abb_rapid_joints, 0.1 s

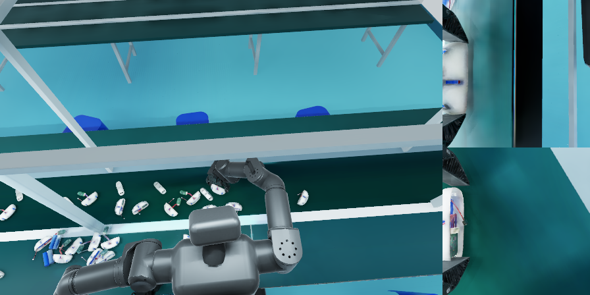R joints -89 -6 132 -65 168 3 -49, 473 -28 1, 0 -1 -100, -49 -87 1, 96. L joints 18 78 -91 -108 -148 53 -62, 53 335 5, 71 0 -70, 1 100 1, 96. Camera -124 -33 1388, 54 -2 -84, -6 -100 -2
T_ROB_R: MoveAbsJ [-88.8,-5.7,131.5,-64.8,167.9,2.9,-49.2], vmax, fine, tool0;
T_ROB_R: g_MoveTo 96.4;
T_ROB_L: MoveAbsJ [18.5,78.1,-91.4,-108.3,-147.6,53.4,-61.8], vmax, fine, tool0;
T_ROB_L: g_MoveTo 95.8;

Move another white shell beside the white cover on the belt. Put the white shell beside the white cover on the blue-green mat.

T_ROB_R: MoveAbsJ [-88.4,-5.4,131.6,-64.0,168.0,3.3,-49.2], vmax, fine, tool0;
T_ROB_R: g_MoveTo 83.8;
T_ROB_L: MoveAbsJ [18.3,77.7,-91.3,-108.0,-147.5,53.4,-61.6], vmax, fine, tool0;
T_ROB_L: g_MoveTo 84.1;
